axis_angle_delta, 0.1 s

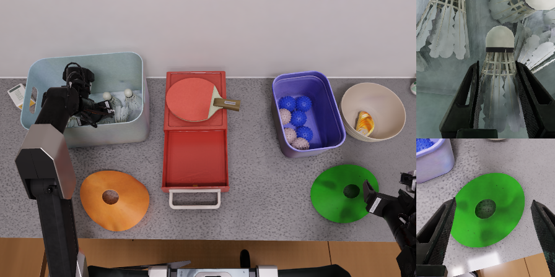R 248 -403 209, 71 -20 -67, -27 -96 0, 74. L 503 337 62, 26 -4 -96, 34 -93 13, 38. Camera 121 6 873, 36 0 -93, 0 -100 0

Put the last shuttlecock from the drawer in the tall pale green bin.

right gripper: 7.4
left position: 0.0 0.0 0.0; rotation: -0.07 -0.85 -0.52 0.1; gripper: 0.9
